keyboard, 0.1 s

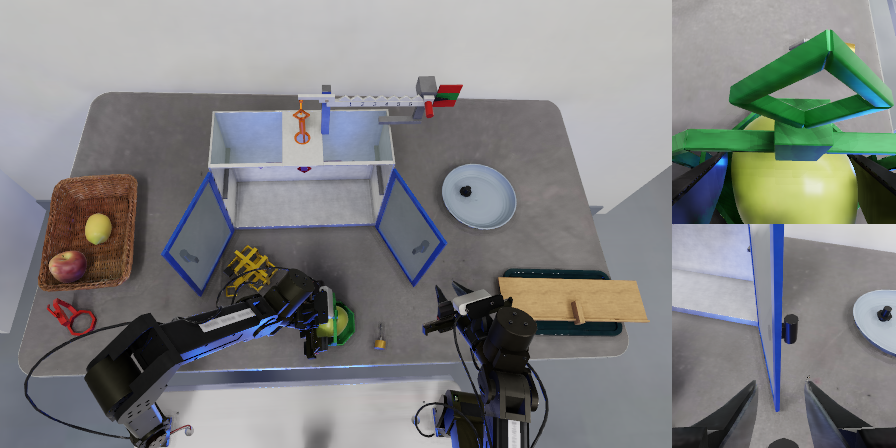R 257 801 235, -25 51 82, 96 0 29, 30. L 39 959 204, 68 73 4, 7 -1 -100, 75. Camera 1002, 4 91 42, 100 -5 0

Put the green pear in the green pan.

L> a9 r8 s1 x1
